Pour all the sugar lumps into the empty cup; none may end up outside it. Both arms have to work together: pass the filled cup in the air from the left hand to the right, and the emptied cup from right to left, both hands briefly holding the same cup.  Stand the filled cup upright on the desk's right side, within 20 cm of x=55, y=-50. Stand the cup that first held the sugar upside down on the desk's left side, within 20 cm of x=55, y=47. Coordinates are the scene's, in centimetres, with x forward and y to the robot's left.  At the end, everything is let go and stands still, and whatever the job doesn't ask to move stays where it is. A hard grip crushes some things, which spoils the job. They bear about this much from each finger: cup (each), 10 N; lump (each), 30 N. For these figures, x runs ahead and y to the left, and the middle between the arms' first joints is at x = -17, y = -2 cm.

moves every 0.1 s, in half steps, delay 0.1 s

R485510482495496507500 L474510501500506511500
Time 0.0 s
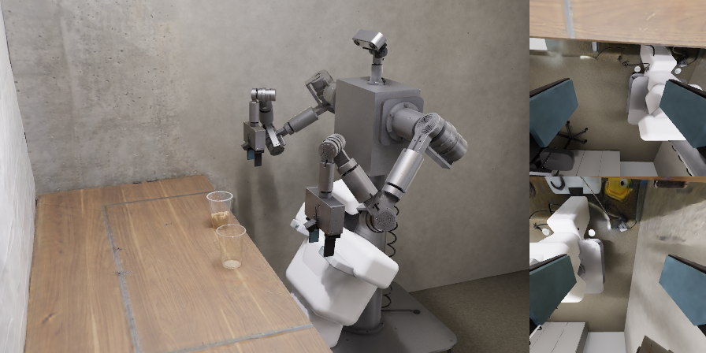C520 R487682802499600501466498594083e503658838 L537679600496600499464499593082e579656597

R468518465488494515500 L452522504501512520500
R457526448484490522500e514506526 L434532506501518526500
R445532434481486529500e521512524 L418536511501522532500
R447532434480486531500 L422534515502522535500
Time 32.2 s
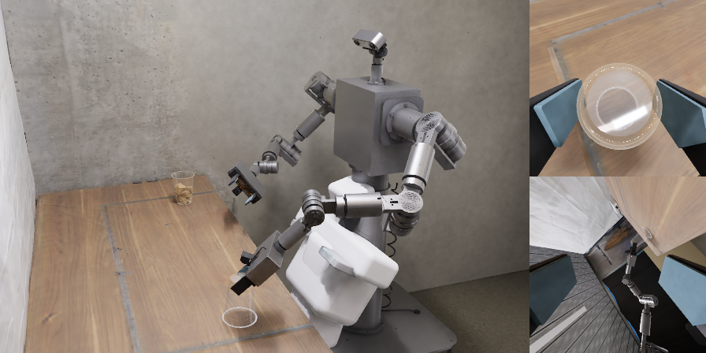C520 R476676700481499402564576487082e513669830 L479692572433573512517500598066e589636576

hold
hold
hold
L500500500500500500517
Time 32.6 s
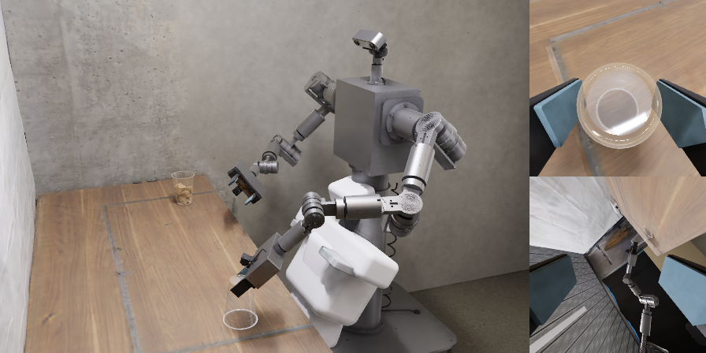C520 R476676700481499402564576487082e513669830 L478692572432573512517500598066e590637576

L500500500500500500517
L515484499500500500506
L529468496
L545452488
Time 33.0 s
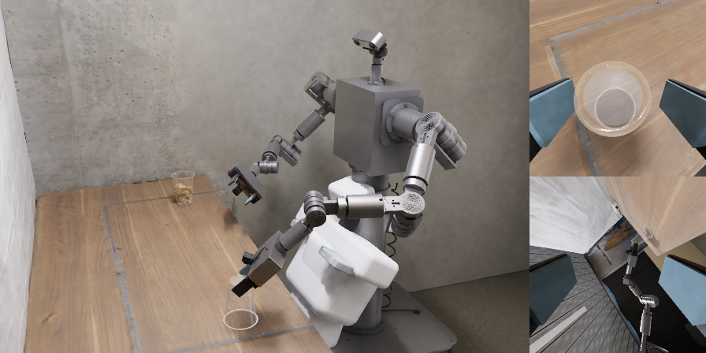C520 R476676700481499402564576487082e513669830 L481689573433573513518499598082e593635574

L555440488
L550446486
L543454488
L532464492
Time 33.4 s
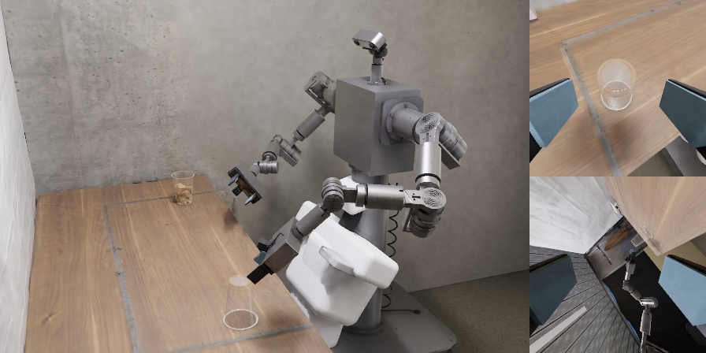C520 R476676700481499402564576487082e513669830 L492678570433573513518499598082e603631568

L524474494
L512488496
hold
hold
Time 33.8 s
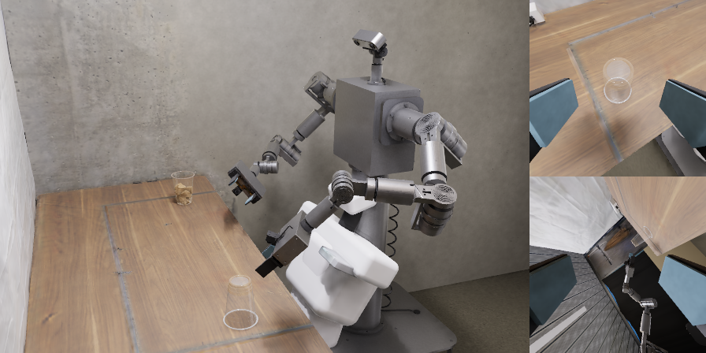C520 R476676700481499402564576487082e513669830 L495674569433573512517500598082e607628566

hold
hold
hold
hold
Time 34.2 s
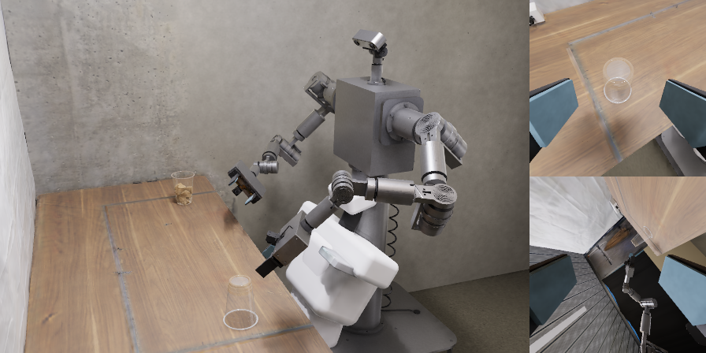C520 R476676700481499402564576487082e513669830 L495674569433573512517500598082e607628566

hold
hold
hold
hold
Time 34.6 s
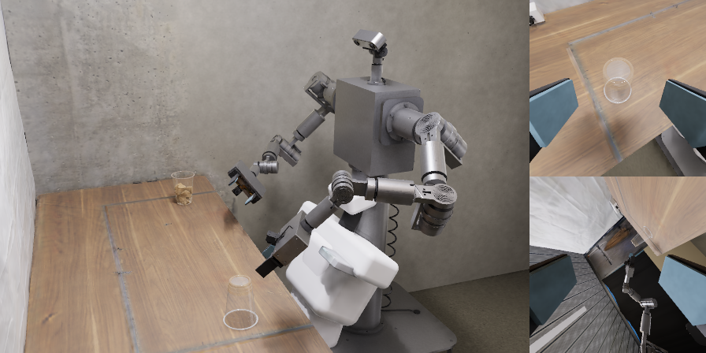C520 R476676700481499402564576487082e513669830 L495674569433573512517500599082e607628566

hold
hold
hold
hold
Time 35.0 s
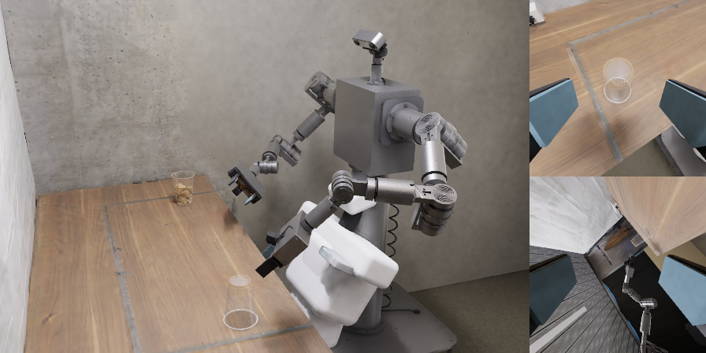C520 R476676700481499402564576487082e513669830 L495674569433573512517500599082e607628566

done
